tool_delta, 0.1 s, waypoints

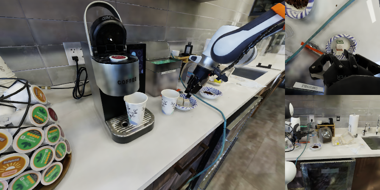R 267 307 562, -27 96 7, -16 2 -99, 49. Camera 379, 2 50 87, 100 -3 0

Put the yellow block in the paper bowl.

R534477445498501502499
